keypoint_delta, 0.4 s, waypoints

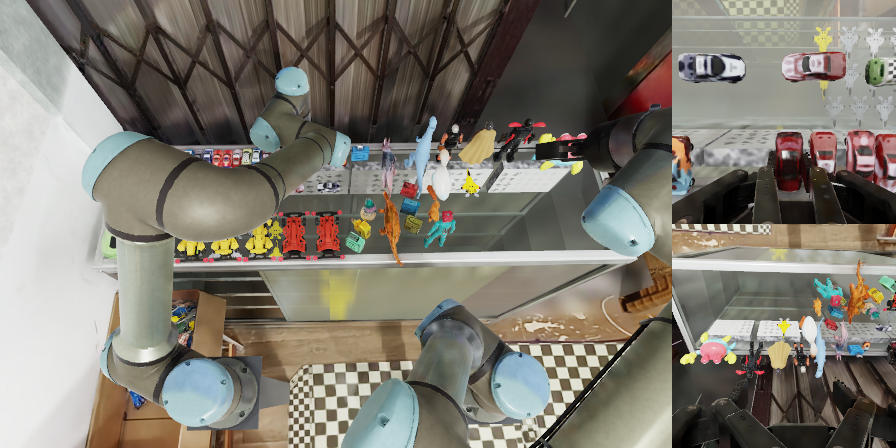R 415 596 400, -1 88 48, -100 1 -3, 87. L -92 1011 664, 0 100 0, -100 0 -1, 28. Camera 1033, 1 92 40, 100 -1 0

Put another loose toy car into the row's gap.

L491501500504501500495501500
